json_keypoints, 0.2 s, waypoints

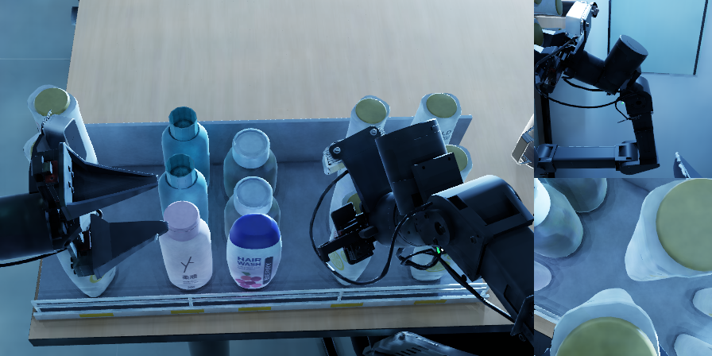R 380 -146 164, 44 22 -87, 46 -89 0, 38. L 306 84 328, 18 -98 1, 0 1 100, 84. Camera 5 1 872, 52 -4 -85, -1 -100 4
{"right": {"points": [326.5, -172.6, 268.2, 366.3, -120.0, 163.9, 392.8, -171.4, 164.1]}, "left": {"points": [284.5, 201.8, 327.0, 305.8, 84.3, 380.3, 306.0, 83.2, 276.3]}}

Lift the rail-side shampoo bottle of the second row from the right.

{"right": {"points": [326.6, -173.1, 285.9, 376.7, -136.2, 182.8, 385.9, -154.0, 182.8]}, "left": {"points": [286.1, 201.3, 328.1, 302.1, 82.6, 381.2, 311.1, 83.5, 276.6]}}
